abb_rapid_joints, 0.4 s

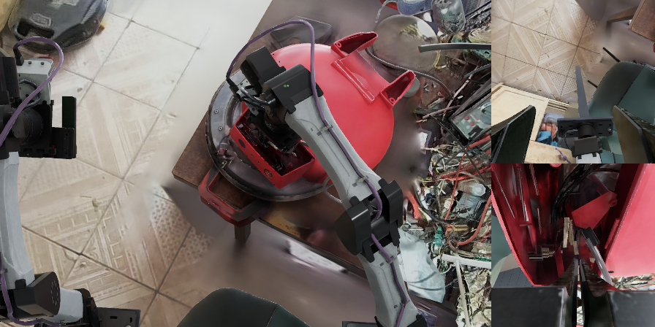R joints 36 130 135 -88 1 -12, 352 -74 161, 10 5 -99, 74 -67 4, 2. L joints 10 86 109 -88 6 10, 273 348 306, 44 -3 -90, -2 -100 3, 87. Camera -120 -18 1306, 35 2 -94, 6 -100 0
T_ROB_R: MoveAbsJ [35.7,130.3,135.5,-88.3,1.0,-12.4], vmax, fine, tool0;
T_ROB_R: g_MoveTo 2.3;
T_ROB_L: MoveAbsJ [10.3,86.2,109.4,-88.2,6.1,9.7], vmax, fine, tool0;
T_ROB_L: g_MoveTo 87.0;

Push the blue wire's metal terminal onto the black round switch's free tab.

T_ROB_R: MoveAbsJ [36.2,127.4,130.5,-82.9,4.8,2.8], vmax, fine, tool0;
T_ROB_R: g_MoveTo 0.0;
